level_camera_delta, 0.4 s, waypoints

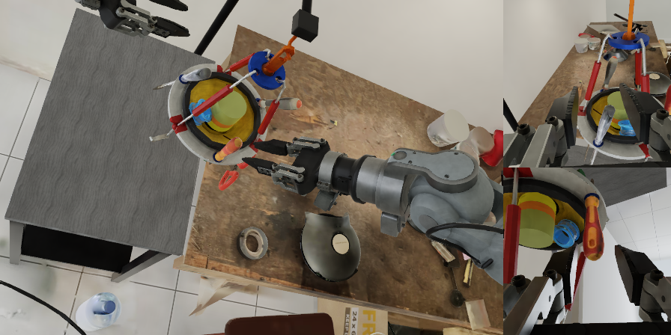R 301 598 279, -58 72 38, -56 -1 -83, 35. L 146 515 421, 95 29 14, 14 1 -99, 36. Camera 926, 42 84 35, 90 -44 0

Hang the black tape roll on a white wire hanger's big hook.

R511479495501500500501 L500500500500500500501
